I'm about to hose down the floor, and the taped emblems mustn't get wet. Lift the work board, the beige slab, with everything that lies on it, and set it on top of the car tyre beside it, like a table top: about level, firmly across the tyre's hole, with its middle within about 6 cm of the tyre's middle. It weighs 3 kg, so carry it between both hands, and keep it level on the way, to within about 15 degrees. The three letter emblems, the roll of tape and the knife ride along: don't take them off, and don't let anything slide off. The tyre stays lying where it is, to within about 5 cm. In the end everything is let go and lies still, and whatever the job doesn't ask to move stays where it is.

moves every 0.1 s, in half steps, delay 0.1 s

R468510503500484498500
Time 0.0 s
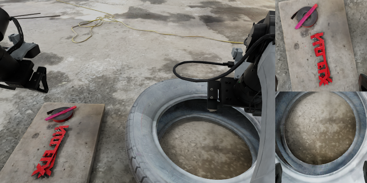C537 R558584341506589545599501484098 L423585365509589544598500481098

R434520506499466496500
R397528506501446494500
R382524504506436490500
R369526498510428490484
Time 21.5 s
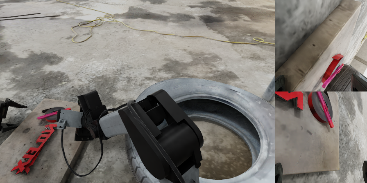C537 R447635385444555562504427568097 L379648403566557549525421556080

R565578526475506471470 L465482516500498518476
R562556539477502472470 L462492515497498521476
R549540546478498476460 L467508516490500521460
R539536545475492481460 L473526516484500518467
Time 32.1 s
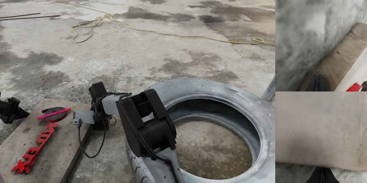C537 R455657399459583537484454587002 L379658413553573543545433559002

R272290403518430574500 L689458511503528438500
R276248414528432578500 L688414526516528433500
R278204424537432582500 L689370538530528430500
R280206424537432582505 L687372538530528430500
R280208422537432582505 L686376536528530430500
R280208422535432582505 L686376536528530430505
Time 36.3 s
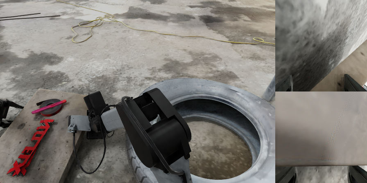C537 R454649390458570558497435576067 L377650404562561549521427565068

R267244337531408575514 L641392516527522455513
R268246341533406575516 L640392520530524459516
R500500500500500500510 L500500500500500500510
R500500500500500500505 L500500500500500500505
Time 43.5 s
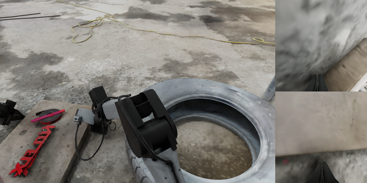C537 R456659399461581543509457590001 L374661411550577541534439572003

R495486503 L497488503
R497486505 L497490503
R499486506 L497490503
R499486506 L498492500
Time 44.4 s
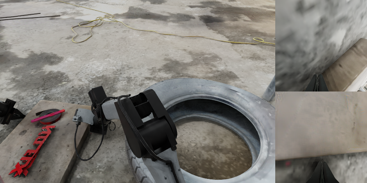C537 R455659399460581543509457590001 L374660412550576542534439571003

R501492504
R500494502
R500494502
R500494502
R500494502
R500494502
R500494502
R502496502
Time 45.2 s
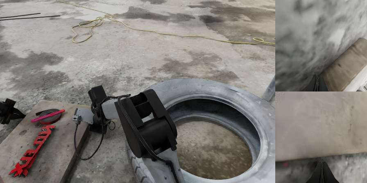C537 R455658399460581543509456590001 L374659412550576542534438571003

R502496502
hold
hold
hold
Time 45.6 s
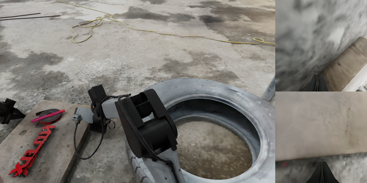C537 R455657400460580544509456589001 L374659412550576542534438571003

hold
R497502497 L507500496
R492502493498498500500 L514500491499500496500
R490502492 L518498488
R487502489 L516498490499500496500
R480500486498494500500 L521496495
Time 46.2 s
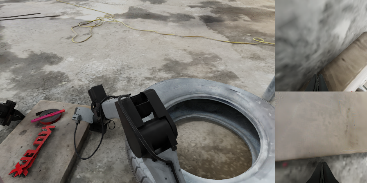C537 R455657400459580544509456589001 L376660410551576541533439572003

R473498481498492500500 L527494502499502496500
R473498481498494500500 L527494502499502494500
R480502484 L525496503499504494500
R489504486 L524496505499504494500
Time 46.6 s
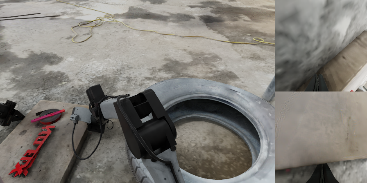C537 R452657399458580543508456589001 L376659409550576542533438572003

R493504489 L524496505499504494500
R493504489 L524496505499504496500
R493506489 L524496505499504496500
R492504492 L524496505499504496500
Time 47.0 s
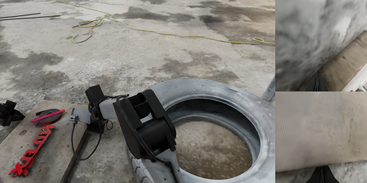C537 R452657398458580543507456590001 L376659409550576542533439572003

R494502493 L522496505499504496500
R495502495 L522496505501504494500
R495502497 L522496505501504494500
R495502497 L522496505501504494500
R495502497 L522496505501504494500
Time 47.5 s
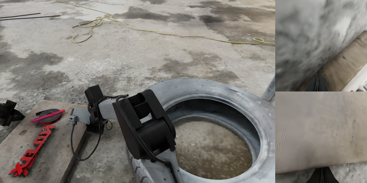C537 R452657398458580542507456590001 L376659409550576542533439572003

R495502497 L522496505501504494500
R495502497 L522496505501504494500
R495502497 L522496505501504494500
R495502497 L522496505501504496500
R495502497 L522496505501504496500
R497502497 L522496505501504494500
R497502497 L522496505501504494500
R498502498 L522496505501504494500
R498502498 L522496505501504494500
R498502498 L522496505501504494500
R498502498 L522496505501504494500
L522496505501504494500
L522496505501504494500
L522496505501504494500
L522496505501504494500
L522496505501504494500
L522496505501504494500
L522496505501504494500
L522496505501504494500
R461482482503488512500 L551490509501506485500
R425460465503476522500 L581486515501510475500
R379432435503458534500 L623476518502514461500
R334404408505442548500 L663466523502518446500
R310372393509432557500 L682452527505522439500
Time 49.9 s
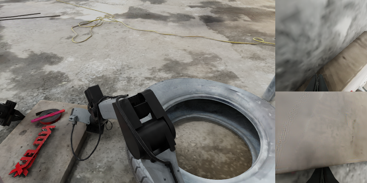C537 R452657398458580542507456590001 L376659409550576542531439573002

R286340377513424567500 L702436531509524430500
R286318384518424570500 L701418537515526431500
R285296388522422571500 L700402542521526430500
R285280390524422572500 L701390546525526429500
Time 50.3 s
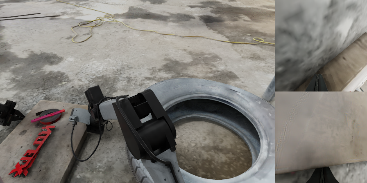C537 R452657398458580543508455589001 L376659409550576542529440575002

R283264390527422574505 L701378548529528428500
R283266390527422574505 L701378548531528428505
R283266390527422574500 L701380548531530428505
R283266390527422574500 L701380546531530428505
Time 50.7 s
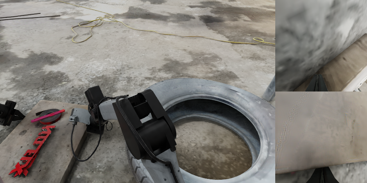C537 R452657398458580544508455589001 L376659409549576542528441576001

R283266390525422574500 L701380548531530430505
R283266390525422574500 L701380548531530430505
R283266390527422574500 L701380548531530430505
R283266390527422574500 L701380548531532430505
R283266390527422574500 L701380548531532430505
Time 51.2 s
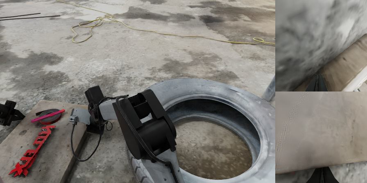C537 R452657398458579544508455589001 L376659409549576542527441576001

R283254388527420576500 L699380546531528428505
R281242389528420578500 L694380543529526426505
R281230389530420579500 L693376539528522422505
R281216389532420581500 L691374538525520419500
R283208388533422583500 L693372537525518417505
R283200388533422585500 L695368537524518415505
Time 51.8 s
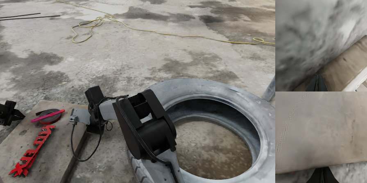C537 R452657398458579544508455589001 L376659409549576543523441578001

R282200387533422585500 L694368535526518416500
R282204387533422583500 L692370535526520416500
R282208387533420583500 L694374535527524418500
R283212388532420581500 L693378537529526420500
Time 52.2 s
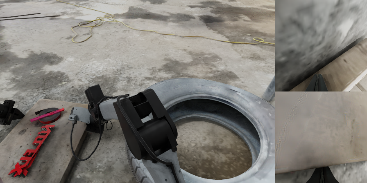C537 R452655398457579544509455589001 L376658409549575544518442579002

R283212388532420581500 L693378537530528422500
R283212388532420581500 L693378537530528422500
R283212388532420581500 L693378537530528422500
R283212388534420580500 L693378537530528422500
R283212388534420580500 L693378537530528422500
R283212388532420581500 L693378537530528422500
R285208388536418580500 L692378535535530425500
R285204388540416579500 L690378536537532426500
R287204388542414577500 L690376534541536427500
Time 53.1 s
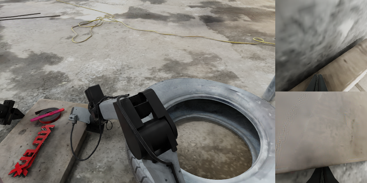C537 R452655398457579544509455589001 L376658409549575545517442579002

R289204389546414576500 L688374534546540428500
R291204389547412574500 L686372535550542431500
R293206390547412574500 L686372535553542433500
R293206390547412572500 L686374535551542433500
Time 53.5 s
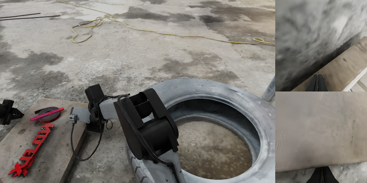C537 R452654398456578545506453588001 L376656409550573546521438575002

R293210390547412572500 L685376533549542434500
R293214390545414574500 L686380535544538431500
R293214390541416575500 L686382535540536430500
R293216390539416575500 L685384533537534428500
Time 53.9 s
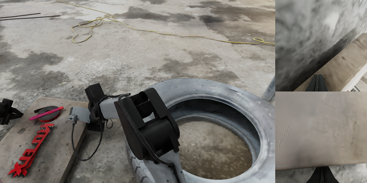C537 R452652398456577546502450586001 L376655409551571548526434571002

R293216390539418575500 L685384533535534429500
R293216390537418576500 L685384533535534429500
R293218390537418576500 L686384535535534429500
R293216390537418576500 L686384535533532429500
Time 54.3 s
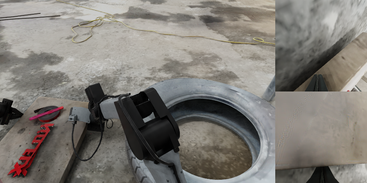C537 R452652398456577546501449586001 L376655409551571548527434570002

R293218390537418576500 L685384533533532429500
R293214388539416575505 L685384531535534429505
R292212386541414575505 L685384531537534428505
R292212386543414574506 L683380531539534428506
R294212384545414574506 L683378529542536429506
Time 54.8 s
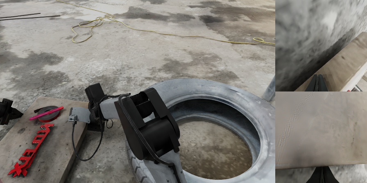C537 R452652398456577546500449586002 L376655409552571549527433569003

R296212385547414572507 L683376529544538429506
R296214385548412569505 L683374529546538430505
R297214387550412569506 L681374530548538430507
R299216387550412569505 L681376530546538432506
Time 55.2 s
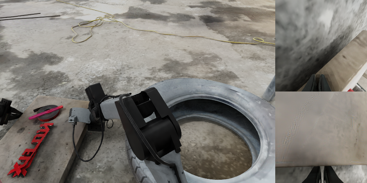C537 R452651397455576546496446584008 L376654409553569550529430566008

R299218387548414569507 L679378530546538432507
R299220387548414569505 L679378532544536433505
R299220389546416570500 L679378532543536433500
R299222389544418570500 L682380533541536434500
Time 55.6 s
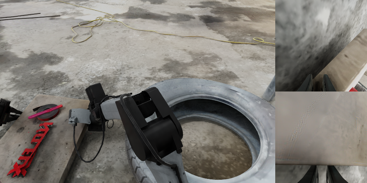C537 R452650397454576547492444583013 L376653408554567551530428562014

R297222389542418571500 L680380534541536434500
R297224389542418571500 L680380534538534432500
R297222389542420571500 L682382533538534432500
R297224389542420571500 L680382534538534432500
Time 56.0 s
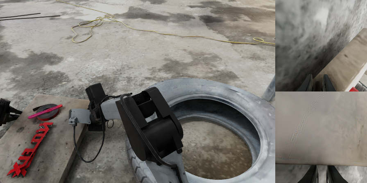C537 R452650397454575547492444582013 L376653408554566552530427561014

R300224391540420571500 L682382533538534432500
R298224391540420571500 L682382533536534433500
R297222387542418571500 L679382532538534432500
R296220385544418570500 L679382532538534432500
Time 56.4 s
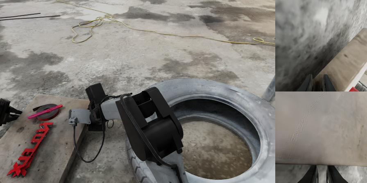C537 R452650397454575547492443582013 L376653408554566552530427561014

R296220385544416570505 L679380530540536432500
R296220383546416570505 L679378530542536431500
R296222383546416570506 L677376530544536433507
R296222383546418570505 L677376530544536431507
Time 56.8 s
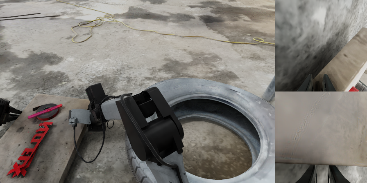C537 R452650396454575547491443581017 L376652408555565553531426560016

R293224380544418570507 L677374530542534429508
R293226378544420570506 L677372530540532430506
R293226378545422572508 L676372528538532430508
R293228378543422572506 L676374528536532431506
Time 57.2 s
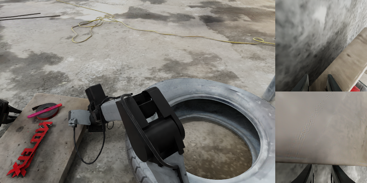C537 R452649395454574549491441580025 L375652407556563554529424559026

R293228378542420571509 L677374530536532433509
R293230378540420571507 L675374531536532433507
R293230380540420571500 L677374532536532433500
R294228382540418571500 L676372535539534434500
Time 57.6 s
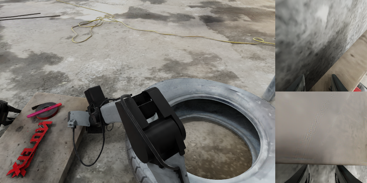C537 R452649394454573551492440579032 L375652406556563554527424560033

R294228382540418571500 L676374535539534436500
R292230382540418569500 L676374535539534436500
R294232382540418569500 L676376535537534436500
R292230384540416569500 L676376535537534436500
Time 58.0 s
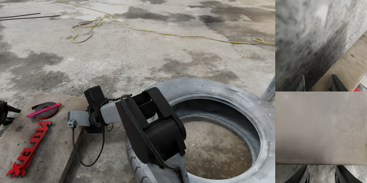C537 R452649394455573551493440579032 L375652406557562554526424560033

R292232384540416569500 L676376535539534438500
R292232384540416569500 L676376535539534438500
R294232384540416569500 L676376535537534436500
R292230382540416571500 L675378533537532436500
R291226380540416571500 L673380533535532435500
R293228378541416573506 L673380531535532435505
R292228376541418573506 L673378531535530435505
R292230374541418573507 L671378532535530437507
R292230376540418571505 L673378531535530437505
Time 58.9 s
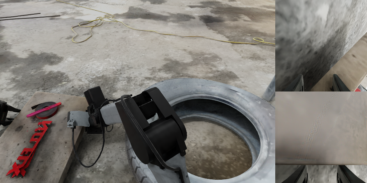C537 R452649394454572552494439579037 L375652406557562554525424561037

R292230374540418571507 L671376534536532439506
R292230374540418571505 L671376534538532438505
R292232374540418571506 L669376534538532440507
R292230374540416571505 L669376534538532440505
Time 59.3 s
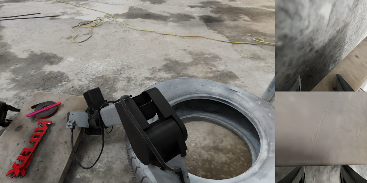C537 R452648393454571553496439579044 L375652405557562554522425563045

R292232374540416571507 L669376534538534440507
R292230374542416571506 L670376536538534442505
R292232376542414569500 L668376538541534444500
R293234378541414567500 L669378540541534444500
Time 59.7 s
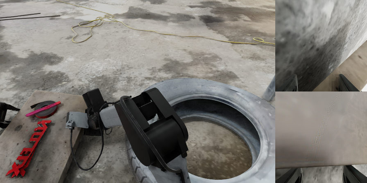C537 R452648392454570554499438579049 L375651404557562554520426564050

R293234380541412567500 L671378540541534444500
R293234380541412567500 L669378540541534444500
R293234380541412567500 L669378540541534446500
R293232380541412567500 L669378540543534445500
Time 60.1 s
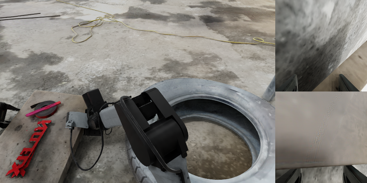C537 R452648392454570554499438579049 L375651404557562554519426564050

R293234380541412567500 L669380540541534446500
R293232380541412567500 L671380540541534446500
R293232378542412569500 L668380538541534446500
R292230376544412568500 L668382536541534446500
R292232374544412568500 L668382536541536446500
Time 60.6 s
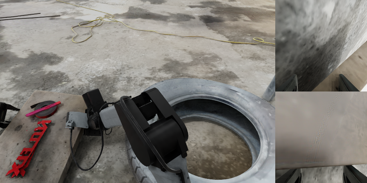C537 R452648392454570555499438579049 L375651404557562554519426565050

R291232372544412568500 L668382536541534446500
R291234370543412566506 L668380536543534445506
R290238368543410566506 L667382535541534446506
R290238368541410567506 L667380535541536446507
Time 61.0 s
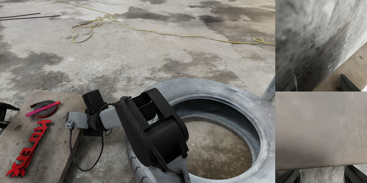C537 R451648392454570555500438578053 L375651404557561554518426565053

R290240368541410567500 L668378536544536447505
R290240368543410566506 L666378537544536447505
R290244368543410566505 L668380536544536449500
R290242368543410564505 L666380537544536449505
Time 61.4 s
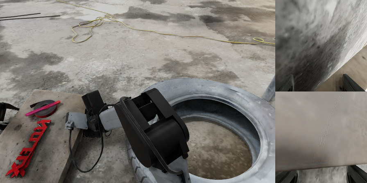C537 R451648391454569556501438578059 L375651403558561554517426565059

R290242368543410564500 L666380537544536449500
R290242368543410564505 L666380539544536451505
R290244368543408564500 L666380539546536451500
R291244370543408564500 L666380539546536451500
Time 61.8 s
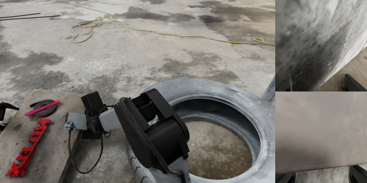C537 R451648390454568557503437578063 L375651403558561554516427566064

R291242370543408564500 L667380541546536451500
R291244370543408562500 L667380541546536451500
R291244370543406562500 L667380541546536451500
R291244370544406562500 L667380541546536451500
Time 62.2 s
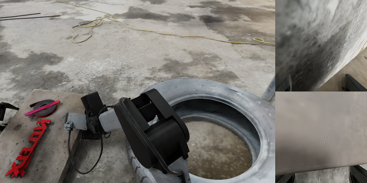C537 R451648390454568557503437578064 L375651402558561554516427566064

R291242372544406562500 L667380541546536451500
R291244370544406562500 L667380541546536451500
R291244370544406562500 L667380541546536451500
R291240370544406562500 L664382539544536451500
R290238368545406564500 L664384537544534451500
R290238368545408564500 L662384538544534451500
R290240368545408564500 L662384536543534452500
R292242368545408564507 L659386534543534452506
R292244366544408562506 L659386534543534452506
R292244368544408562506 L657384535543534452506
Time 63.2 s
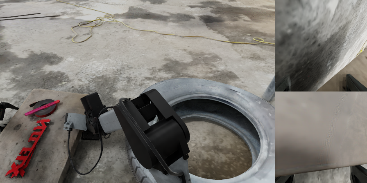C537 R451647390454567558505437577069 L375650402558561554515427566069

R293242370544408562500 L658384537543534454500
R292244368544408562505 L656384537543534454505
R292244368547408563500 L656384537543534456500
R292244368546408561505 L656384537545534455505
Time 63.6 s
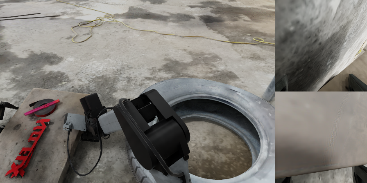C537 R451647389454567559506436577073 L375650401559560554513427567074

R293246370546406559500 L656386537546534457500
R293246372546406559500 L656386539546534457500
R293246372546406559500 L656386539546534457500
R293246372546406559500 L655386541546534459500
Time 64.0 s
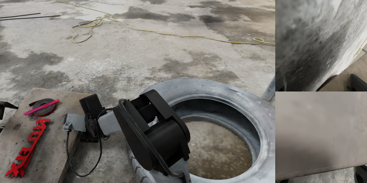C537 R451647389454566560507436576076 L375650401559560554512428568077

R293246372546406559500 L655386541546536459500
R293246372546406559500 L655386541546536459500
R293246372546406559500 L655386541548536459500
R293246372546404559500 L655386541548536459500
R293246372546404559500 L655386541548536459500
R293244370546404559500 L654388540548536459500
R293242370546404559500 L654390540546536459500
R292244368546404559500 L654390540549536461500
R292244366546404559500 L652388538549536461500
R292246364546404559505 L652388538549536461505
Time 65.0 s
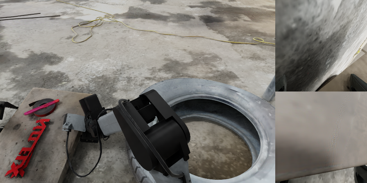C537 R451647389455566560507436576076 L375650401559560554511428568077

R292248364546404559505 L652388538549538461505
R292250364546402559505 L652388538549538462500
R289250362546402559500 L650388540551538462500
R289252362546402559500 L650388540551538462500
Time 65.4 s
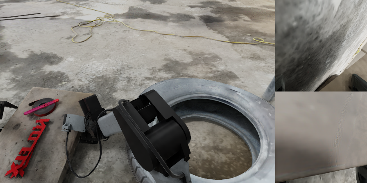C537 R450647388454565560508435576081 L375650400559560554510428568081

R292252364546402559500 L650388540551538464500
R291252362546402557505 L650390540549538464506
R291254362546402557505 L650392538549538464506
R292254364546402557500 L650390540549536464500
